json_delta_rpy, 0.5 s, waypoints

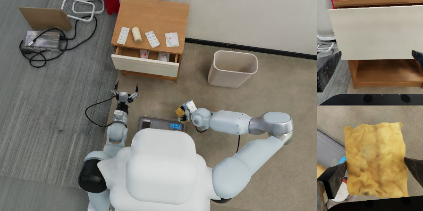R 395 -130 162, 30 18 -94, 58 -81 2, 86. L 486 214 379, 99 -2 -13, -3 -100 -3, 101. Camera -5 9 1549, 30 2 -95, 10 -100 1

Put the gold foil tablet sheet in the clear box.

{"right": {"position": {"x": -24.8, "y": 42.6, "z": -18.9}, "rotation": {"roll": -0.6, "pitch": -0.3, "yaw": 14.8}, "grip": 0.71}, "left": {"position": {"x": 2.3, "y": 0.3, "z": 34.0}, "rotation": {"roll": -0.3, "pitch": 18.8, "yaw": 0.0}}}
